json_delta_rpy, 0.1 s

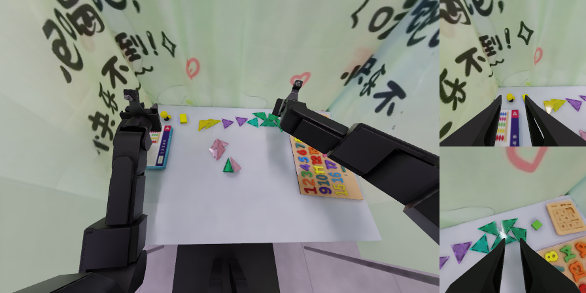R 672 -260 132, 67 -25 -70, -36 -93 0, 26. L 572 266 255, 98 8 -20, 5 -99 -15, 40. Base. Camera 219 25 597, 50 1 -87, 0 -100 -1

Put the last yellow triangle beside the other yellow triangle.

{"done": true}
